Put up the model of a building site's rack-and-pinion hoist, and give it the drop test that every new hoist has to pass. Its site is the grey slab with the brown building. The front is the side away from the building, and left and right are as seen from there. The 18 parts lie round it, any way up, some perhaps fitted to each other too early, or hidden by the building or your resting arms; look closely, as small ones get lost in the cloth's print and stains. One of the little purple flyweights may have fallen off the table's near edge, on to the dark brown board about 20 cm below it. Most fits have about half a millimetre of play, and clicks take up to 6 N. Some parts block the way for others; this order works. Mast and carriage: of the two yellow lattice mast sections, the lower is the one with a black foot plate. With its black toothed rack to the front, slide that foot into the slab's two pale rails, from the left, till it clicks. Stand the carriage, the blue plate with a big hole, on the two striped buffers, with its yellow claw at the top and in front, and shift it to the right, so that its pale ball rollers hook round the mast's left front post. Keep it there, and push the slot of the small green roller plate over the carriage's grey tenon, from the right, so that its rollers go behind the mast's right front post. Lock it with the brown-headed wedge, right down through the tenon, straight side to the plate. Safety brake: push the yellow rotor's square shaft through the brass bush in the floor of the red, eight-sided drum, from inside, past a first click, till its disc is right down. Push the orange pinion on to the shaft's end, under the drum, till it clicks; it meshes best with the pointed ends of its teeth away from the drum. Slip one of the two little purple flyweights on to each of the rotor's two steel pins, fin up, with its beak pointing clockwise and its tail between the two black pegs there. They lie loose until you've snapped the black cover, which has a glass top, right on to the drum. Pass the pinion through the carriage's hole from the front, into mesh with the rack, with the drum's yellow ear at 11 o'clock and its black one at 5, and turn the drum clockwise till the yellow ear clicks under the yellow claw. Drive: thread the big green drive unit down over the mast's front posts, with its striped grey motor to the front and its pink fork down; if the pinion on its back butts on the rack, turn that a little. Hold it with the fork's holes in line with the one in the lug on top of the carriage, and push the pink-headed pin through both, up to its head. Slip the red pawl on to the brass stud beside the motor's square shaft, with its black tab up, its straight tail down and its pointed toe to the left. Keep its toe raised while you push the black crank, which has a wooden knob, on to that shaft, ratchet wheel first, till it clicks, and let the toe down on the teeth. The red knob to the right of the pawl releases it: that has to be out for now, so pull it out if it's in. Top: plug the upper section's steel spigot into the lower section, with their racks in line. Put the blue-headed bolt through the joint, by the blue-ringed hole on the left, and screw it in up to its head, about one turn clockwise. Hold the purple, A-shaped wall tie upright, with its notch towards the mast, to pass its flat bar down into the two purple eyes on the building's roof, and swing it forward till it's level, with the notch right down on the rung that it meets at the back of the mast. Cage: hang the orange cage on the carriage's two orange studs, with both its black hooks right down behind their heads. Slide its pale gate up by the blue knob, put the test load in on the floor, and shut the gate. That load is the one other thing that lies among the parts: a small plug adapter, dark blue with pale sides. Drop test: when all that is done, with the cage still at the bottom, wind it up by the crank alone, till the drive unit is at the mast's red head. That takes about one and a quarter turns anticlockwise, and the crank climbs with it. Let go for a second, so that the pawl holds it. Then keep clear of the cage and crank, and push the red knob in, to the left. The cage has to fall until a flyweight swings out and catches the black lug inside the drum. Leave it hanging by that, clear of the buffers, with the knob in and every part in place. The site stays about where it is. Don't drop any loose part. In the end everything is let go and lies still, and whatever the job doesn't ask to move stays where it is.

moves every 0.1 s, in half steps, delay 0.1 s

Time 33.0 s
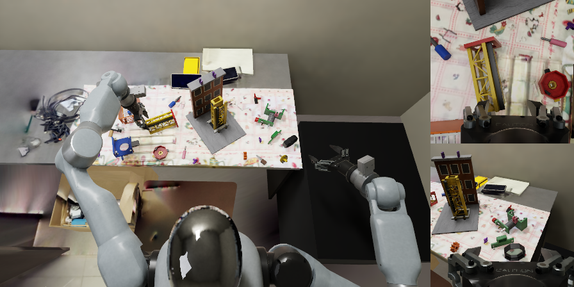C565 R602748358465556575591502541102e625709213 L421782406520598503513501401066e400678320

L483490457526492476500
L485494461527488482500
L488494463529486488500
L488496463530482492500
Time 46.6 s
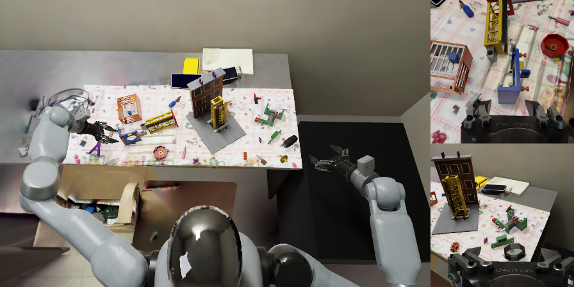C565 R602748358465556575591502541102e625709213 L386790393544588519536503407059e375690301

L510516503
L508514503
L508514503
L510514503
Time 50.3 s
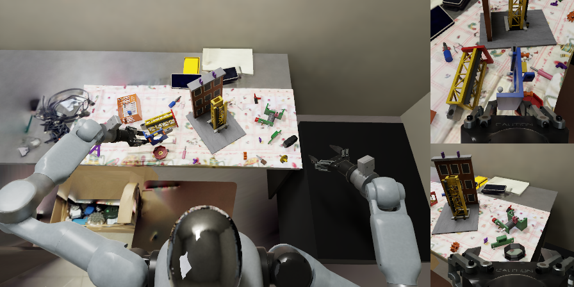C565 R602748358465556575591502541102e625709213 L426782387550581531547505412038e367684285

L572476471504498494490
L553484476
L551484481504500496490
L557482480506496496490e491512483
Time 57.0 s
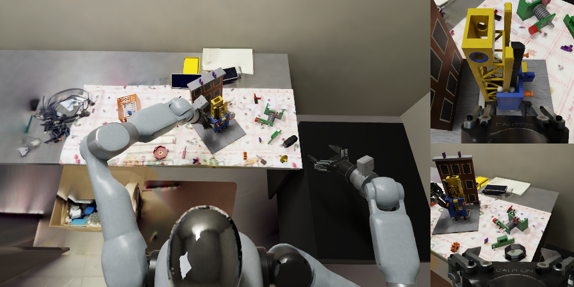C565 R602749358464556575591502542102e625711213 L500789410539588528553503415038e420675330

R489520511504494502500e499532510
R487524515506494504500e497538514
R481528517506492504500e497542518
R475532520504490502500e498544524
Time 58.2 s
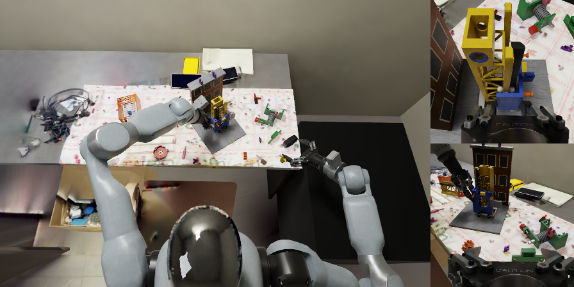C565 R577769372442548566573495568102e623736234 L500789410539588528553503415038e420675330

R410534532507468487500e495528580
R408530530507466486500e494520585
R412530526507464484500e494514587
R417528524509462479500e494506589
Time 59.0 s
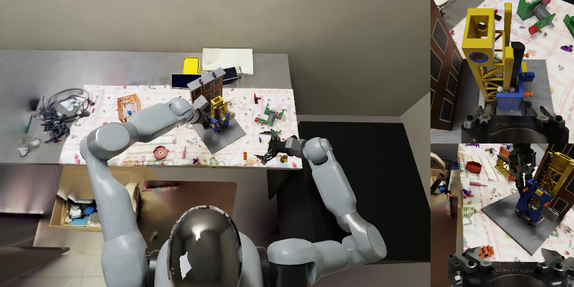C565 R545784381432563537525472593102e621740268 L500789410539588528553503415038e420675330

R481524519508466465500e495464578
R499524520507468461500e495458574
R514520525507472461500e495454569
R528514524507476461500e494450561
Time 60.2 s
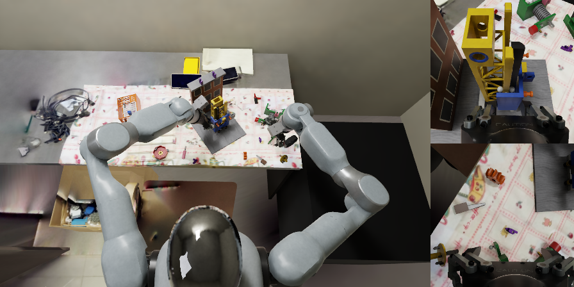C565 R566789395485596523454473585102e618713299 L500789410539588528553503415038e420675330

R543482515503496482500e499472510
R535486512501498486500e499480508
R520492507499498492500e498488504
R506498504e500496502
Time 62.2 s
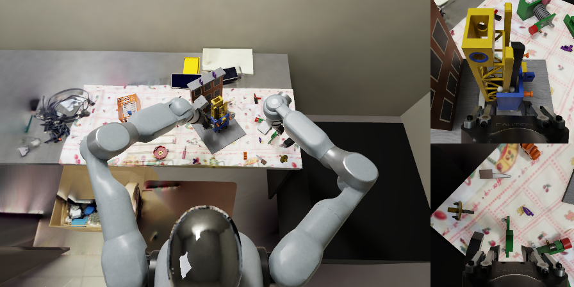C565 R572786398518597518430500571038e609702313 L500789410539588528553503415038e420675330

hold
R504518504
R508532505
R510538501
R504528502e496484506
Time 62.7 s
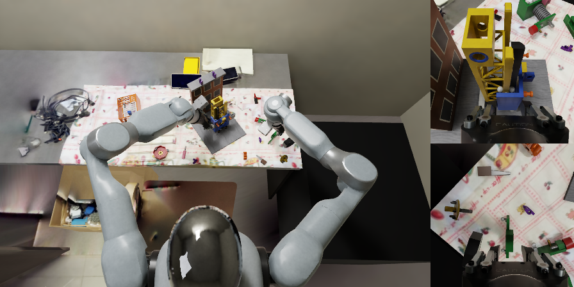C565 R573789399518597519430499571038e609702313 L500789410539588528553503415038e420675330

R502522502e495476508
R506512506
R504514504
R500514502
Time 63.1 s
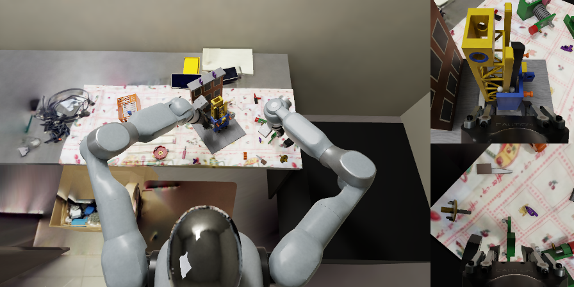C565 R574793400518597518430499571038e608700314 L500789410539588528553503415038e420675330

R500518500e494488506
R500518502e494486506
R504508504
hold
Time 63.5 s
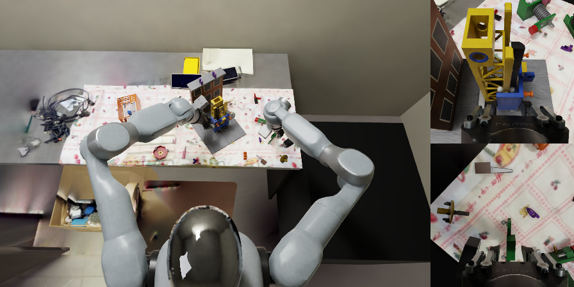C565 R575797400518597518430500571038e607699315 L500789410539588528553503415038e420675330

hold
hold
hold
R498500500500498500462
R498500500500498500462
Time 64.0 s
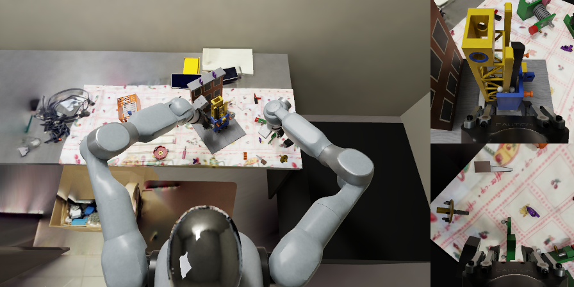C565 R575797400518597518430500571032e607699315 L500789410539588528553503415038e420675330

R500500500500500500474
R500498500500500500486
R500498500500500500486
R500500500500500500486
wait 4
R498478500500502502490
R496456502500504504490
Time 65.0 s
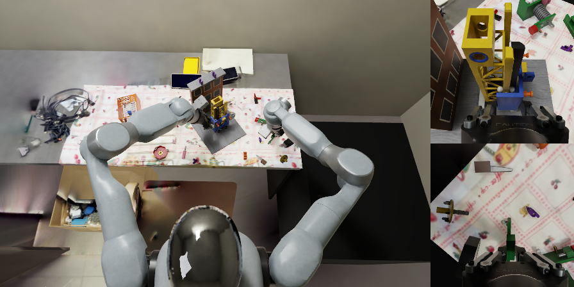C565 R574796400517597518430500571015e607699314 L500789410539588528553503415038e420675330

R485456509503512516490
R475470512506520528490
R479480509504524532490e519490481
R480484505504526532490e519492481
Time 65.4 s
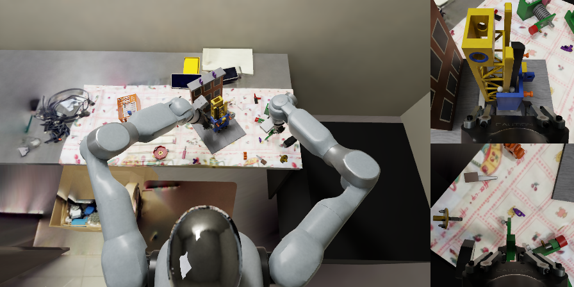C565 R570790401505598518438489578015e610697312 L500789410539588528553503415038e420675330

R486482507504526528490
R484484503504524530490
R480488501504524530490
R484490499502524530490
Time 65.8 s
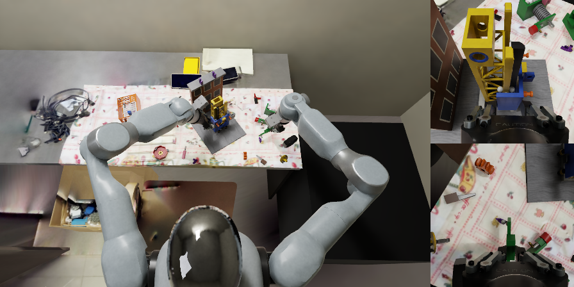C565 R566787402487597522458475587015e614697307 L500789410539588528553503415038e420675330

R480490499504522532490
R486490499504524532490
R486494497502524530490
R484494499502524530490
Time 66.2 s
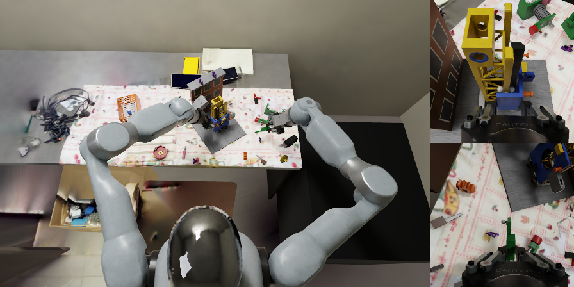C565 R562785402469591528480465592015e619700300 L500789410539588528553503415038e420675330

R482494499504524530490
R484496499504524530490
R482498499502524532490
R484500501502524530490
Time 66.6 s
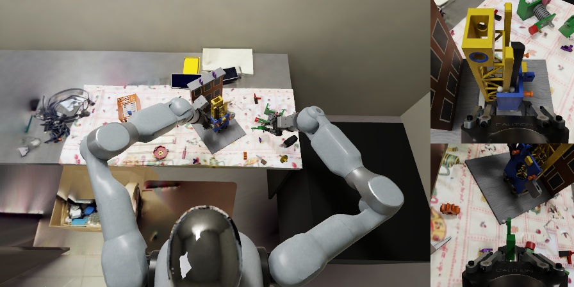C565 R558783402455581537506461592015e623704293 L500789410539588528553503415038e420675330

R484500503502524530490
R480500503502522530490
R478504505502522530490
R476504508504524530490
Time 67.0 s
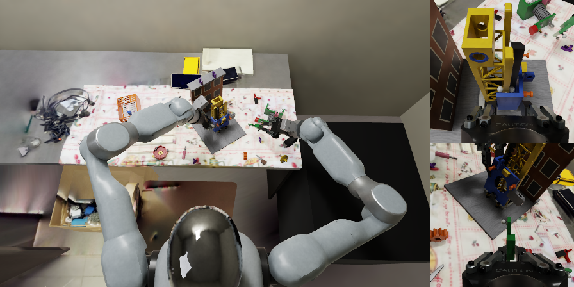C565 R554783404445569548531463588015e626707288 L500789410539588528553503415038e420675330

R475504512504524530490
R471504514502522530490
R469506518502522530490
R465506520502522532490
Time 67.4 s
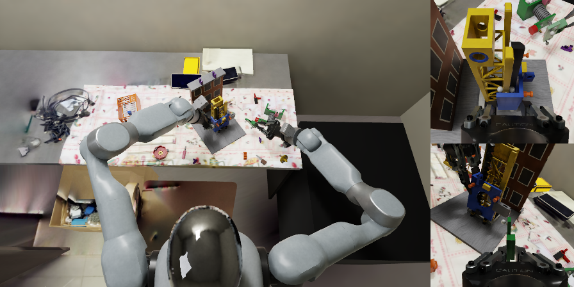C565 R548783407441554560554471579015e626712286 L500789410539588528553503415038e420675330

R462508525502522532490
R460510531504522530490
R458510535504522528490
R464510532502520526490
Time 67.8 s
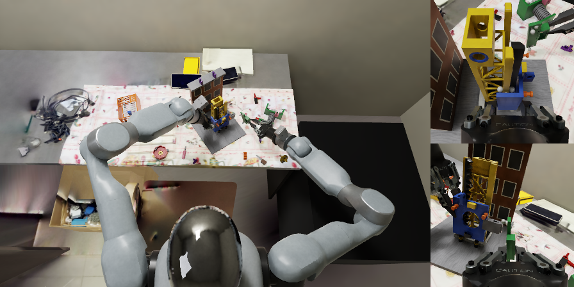C565 R540785414442539571571483568015e624719288 L500789410539588528553503415038e420675330

R472506524501514520490
R481506521501510514490
R483504521501508512490
R485502519501508510490
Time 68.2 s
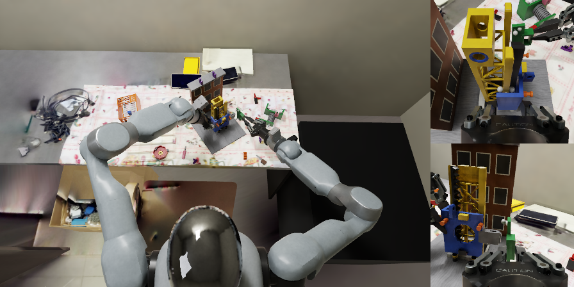C565 R534786419444531577579493560015e620725291 L500789410539588528553503415038e420675330

R489502515501506508490
R491500513502506506490
R493500513502506506490
R491502511500504506490
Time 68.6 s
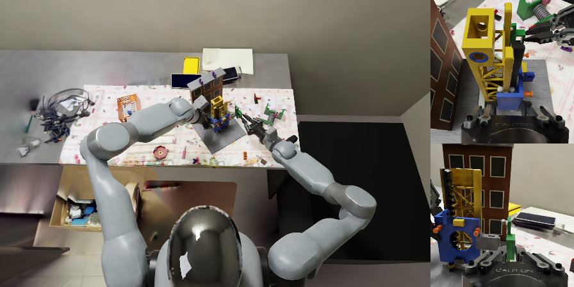C565 R531786422446527580582497557015e617728293 L500789410539588528553503415038e420675330

R493502513500504506490
R495498510500504506490
R498500504
hold
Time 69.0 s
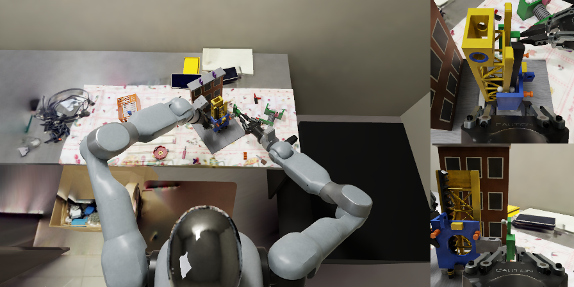C565 R530787423447525581584500555015e615730294 L500789410539588528553503415038e420675330

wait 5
R496500498
R494500494
R491500493
R489500493
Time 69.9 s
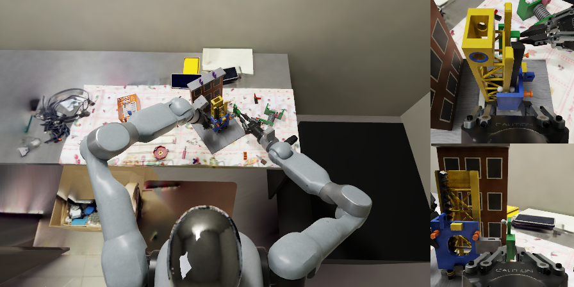C565 R530787423448525581584500554015e615730294 L500789410539588528553503415038e420675330

R489500493
R485500491
R487502491
R487504489
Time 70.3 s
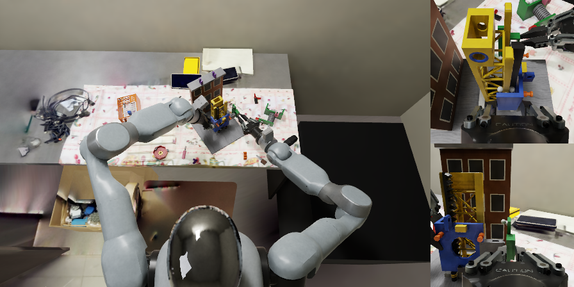C565 R528786422448524582584500554015e615730294 L500789410539588528553503415038e420675330

R485504489
R487504489
R489504491
R489504493
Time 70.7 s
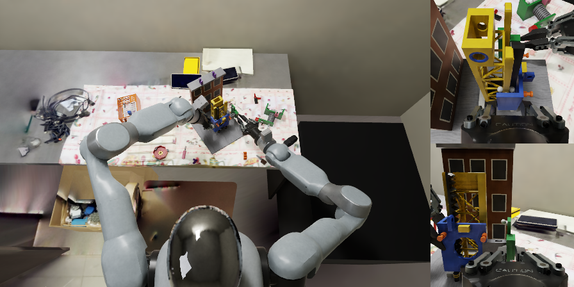C565 R527786422448524582585500553015e615731294 L500789410539588528553503415038e420675330

R489504493
R489504493
R489504493
R489504493
R489504493
R491502493
R492502495
R494500494
R494500494
R494500494
R494500494
R494500494
R494500494
R494500494
R494500494
R494500494
R498502498
R502502502
R504502502
R509500507
R523502515
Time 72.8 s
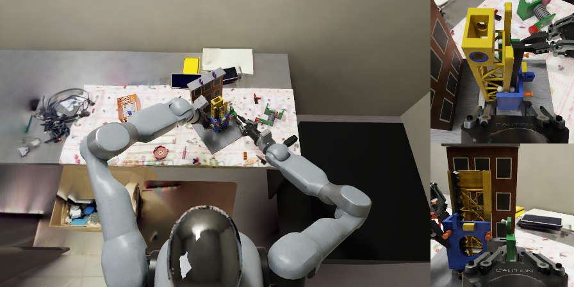C565 R525787421446525581583500555015e615731294 L500789410539587528553503415038e420675330

R523502515
R523500513
R521500513
R521500513
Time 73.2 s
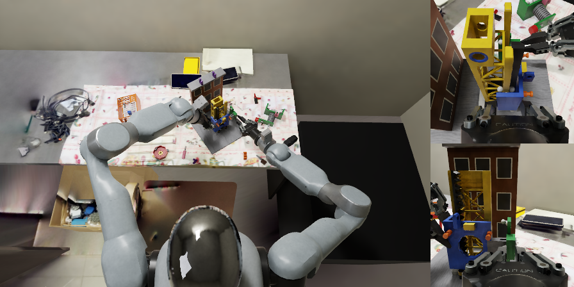C565 R525787421445524580583501556015e615731294 L500789410539588528553503415038e420675330

R521500513
R521500513
R521500513
R519500511
R513500507
R504496502
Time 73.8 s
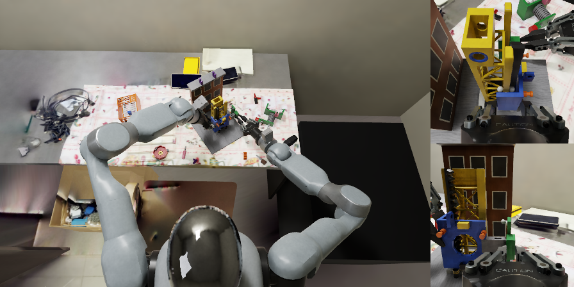C565 R527788422447525581584500555015e615731294 L500789410539588528553503415038e420675330

R504496502
R502496502
hold
hold
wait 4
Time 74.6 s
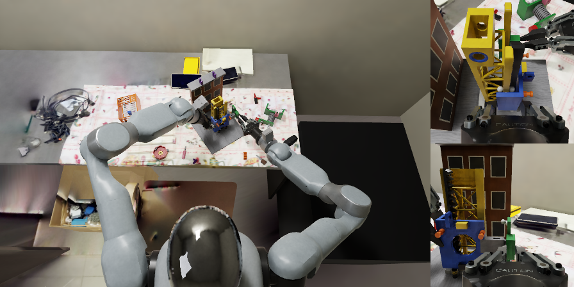C565 R528788422447525581584500554015e615731294 L500789410539588528553503415038e420675330

hold
hold
hold
R502498500498500502490
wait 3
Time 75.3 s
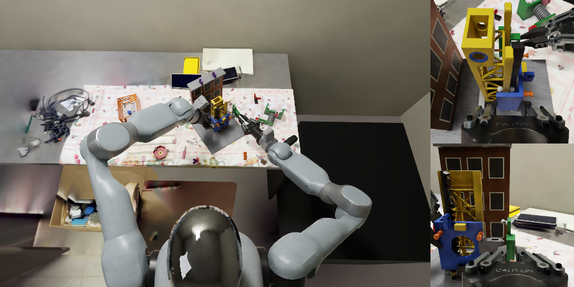C565 R529787422447525581584501554015e615730294 L500789410539588528553503415038e420675330

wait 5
R494502496
R490502495
R490502495
R487504493
R485504489
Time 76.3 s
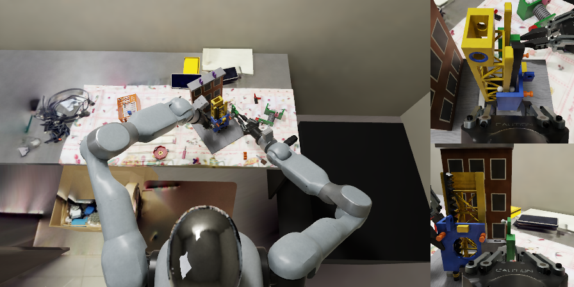C565 R527786422447525581584501554015e615730294 L500789410539588528553503415038e420675330

R485504489
R487504491
R489504493
R489504493
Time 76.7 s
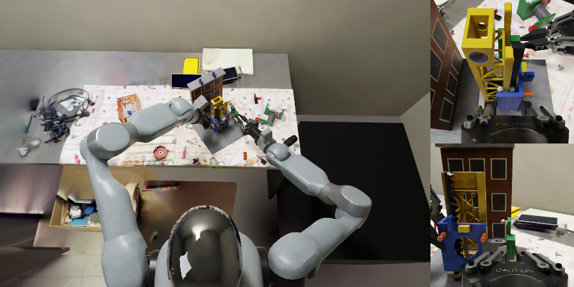C565 R527787422448525582585501553015e615731294 L500789409539588528553503415038e420675330

R489504493
R489504493
R489504493
R489504493
R491504493
R492502495
R492502495
R492502495
R492502495
R492502495
R492502495
R492502495
R492502495
R492502495
R492502495
R498502498
R502504502
R502504502
R506504504
R517500511
R521500513
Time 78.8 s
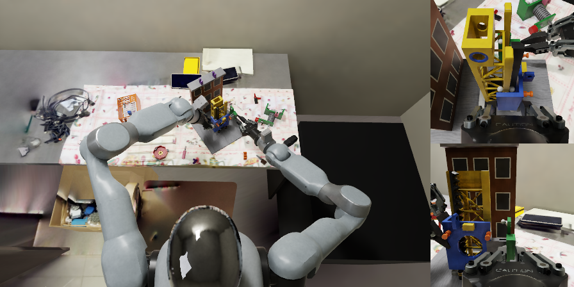C565 R526787421446525580583502556015e615731294 L500789410539587528553503415038e420675330

R521502513
R519500511
R517500511
R517500509
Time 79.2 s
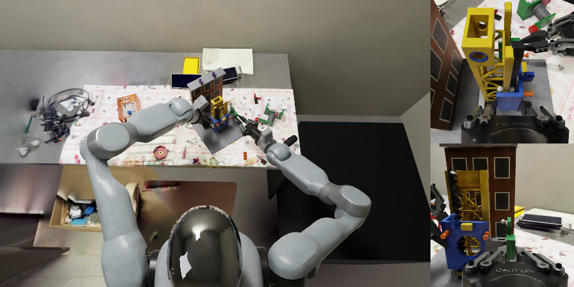C565 R526787421446525580583502556015e615731294 L500789410539588528553503415038e420675330

R517500509
R517500509
R517500509
R517500509
R515500509
R510500505
R504496504
R502496502
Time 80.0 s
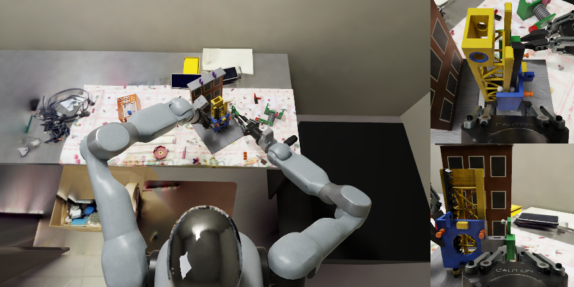C565 R528788422447525581584501555015e615731294 L500789410539588528553503415038e420675330

R500496502
R500496502
R502496502
R500496502
R500496502
R500496502
R500496502
R500496502
R502496504
R502496504502502500490
R502496502
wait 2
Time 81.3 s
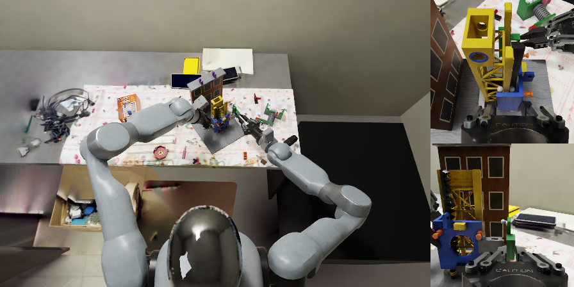C565 R529787422448525582584501554015e615731294 L500789410539588528553503415038e420675330

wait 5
R498502498
hold
R494502496
R489500493
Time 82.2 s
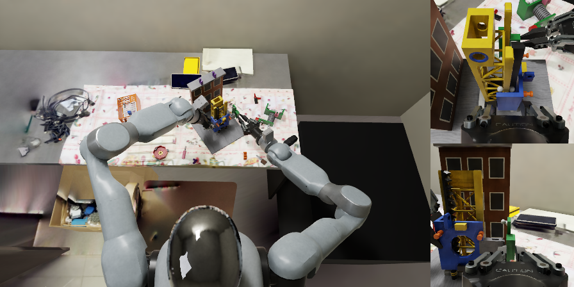C565 R528787422448525582584501554015e615731294 L500789410539588528553503415038e420675330

R487500493
R487502491
R487504491
R485504491
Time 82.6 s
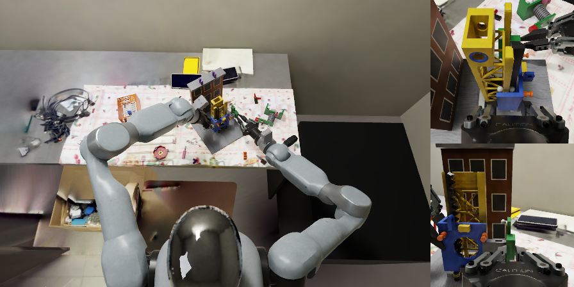C565 R527787422449524582585500553015e615731294 L500789410539588528553503415038e420675330

R487504491
R487504493
R487504493
R489504493
R487504493
R487504493
R487504493
R487504493
R489504493
R489504493
R489504493
R489504493
R490504495
R490504495
R492504495
R492502495
R492504495
R492504495
R492504495
R492504495
R496504498
R500504502
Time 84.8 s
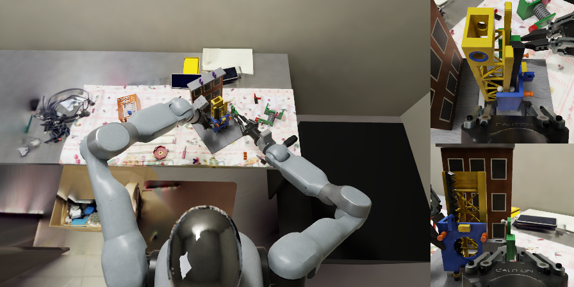C565 R527787421449524583585500553015e615731294 L500789409539588528553503415038e420675330

R502504502
R513500509
R523500515
R525500516
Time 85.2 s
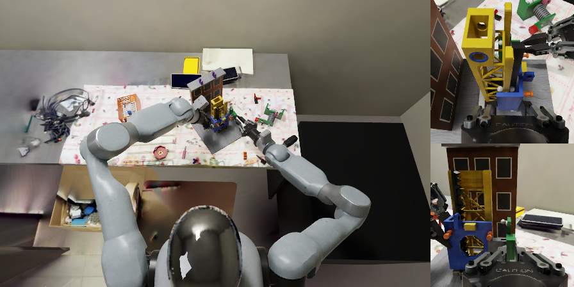C565 R525787420446524581583501555015e615731294 L500789410539588528553503415038e420675330

R523500515
R523500513
R523500513
R521500513
R521500513
R521500513
R521500513
R521500513
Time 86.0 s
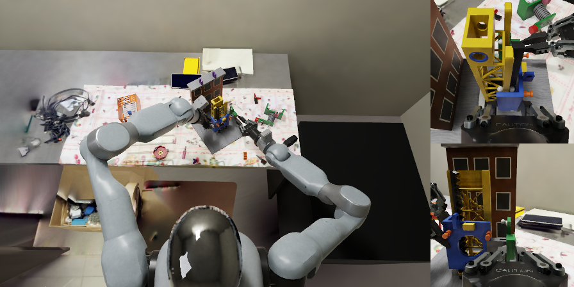C565 R526787421446524581583501555015e615731294 L500789410539588528553503415038e420675330

R515500509
R508498505
R504496502
R502496502
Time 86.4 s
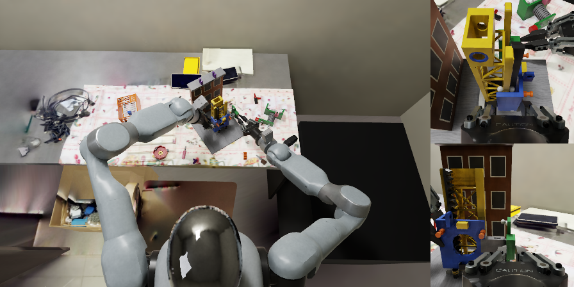C565 R528788422448525581584501554015e615731294 L500789410539588528553503415038e420675330

hold
hold
R498496502
R498496502
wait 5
R502498500
hold
hold
hold
hold
R496500496
R489500493
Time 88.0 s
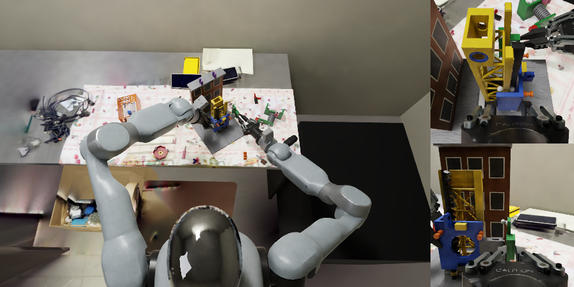C565 R528787422448525582584501554015e615731294 L500789410539588528553503415038e420675330

R489500493
R487504491
R487504491
R487504489
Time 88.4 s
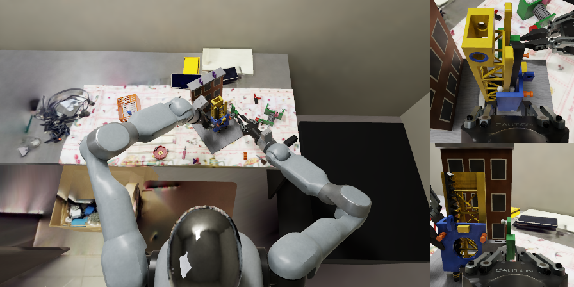C565 R527787422448524582585500553015e615731294 L500789410539588528553503415038e420675330

R487504491
R489504491
R489504493
R489504493
R489504493
R489504493
R489504493
R489504493
R489504493
R491504493
R492504495
R492502495
R492502495
R492502495
R492502495
R492502495
R492502495
R492502495
R492502495
R496504498
R502504500
R502504502
